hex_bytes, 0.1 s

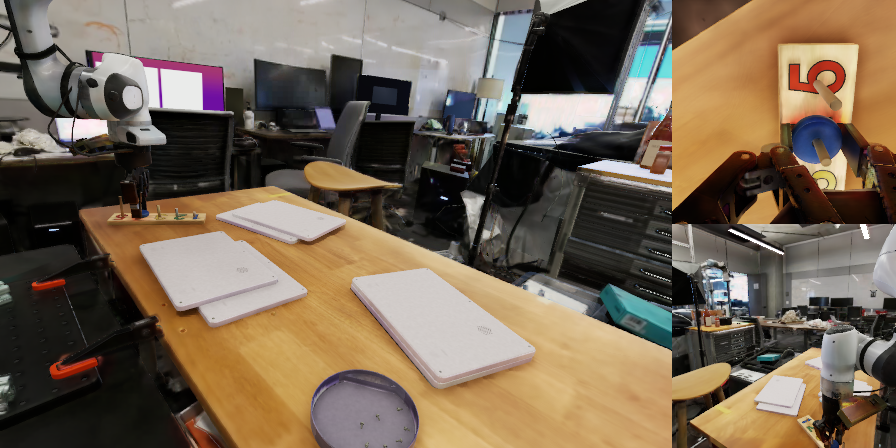R -461 304 824, -1 100 0, -23 0 97, 38. Camera 333, 3 34 94, 100 -8 0

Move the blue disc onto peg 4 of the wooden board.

80080280580080080032C
